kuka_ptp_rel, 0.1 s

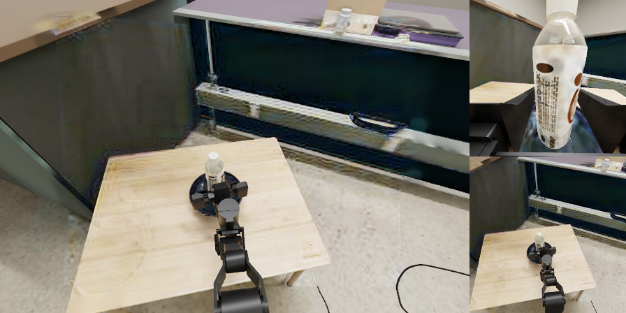R joints 3 120 54 65 -11 0, 542 65 135, 97 25 0, 25 -97 1, 60. Camera 122 29 738, 65 -5 -76, -5 -100 2

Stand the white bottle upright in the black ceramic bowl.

PTP_REL {A1 0.04, A2 0.58, A3 -0.07, A4 0.70, A5 0.14, A6 0.15}
GRIP(20.0)
